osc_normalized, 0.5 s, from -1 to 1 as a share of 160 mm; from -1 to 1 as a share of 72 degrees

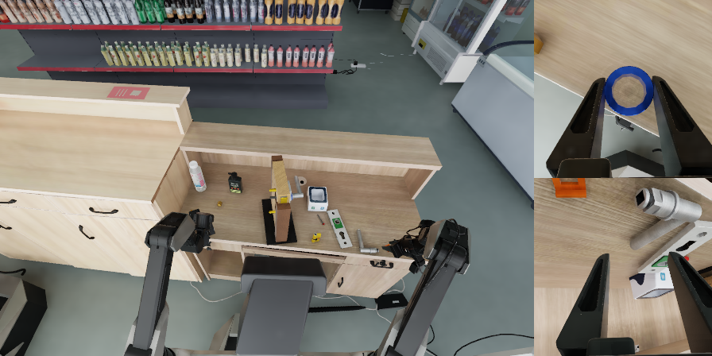R 385 -480 81, 42 33 -84, -51 86 8, 40. L 469 304 49, 65 26 -71, 39 -92 2, 32. Camera -59 5 1013, 65 1 -76, 1 -100 0

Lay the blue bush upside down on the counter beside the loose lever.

[-0.069, 0.410, 0.264, 0.117, -0.024, 0.117, 0.22, -0.116, -0.332, 0.218, -0.182, 0.010, -0.014, 1.00]
